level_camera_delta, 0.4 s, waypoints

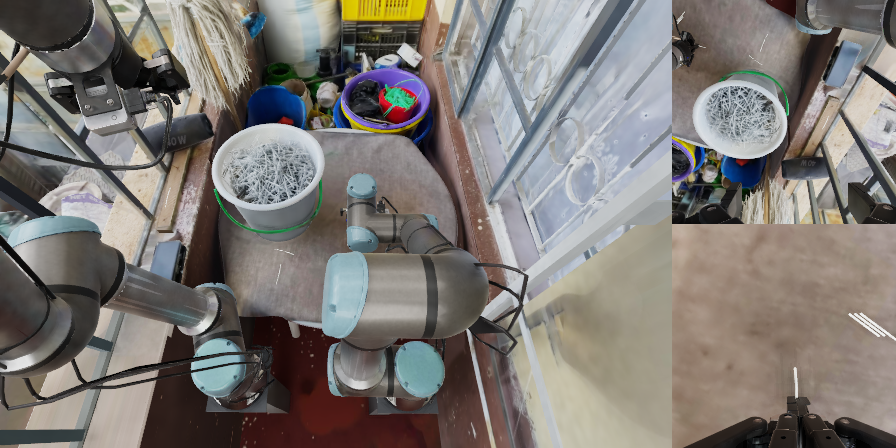R 61 1023 546, 0 100 0, 6 0 -100, 3. L -281 346 412, -16 87 47, -94 0 -33, 87. Camera 1064, -1 86 52, 100 1 0

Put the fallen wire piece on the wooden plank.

R481443487500484502497
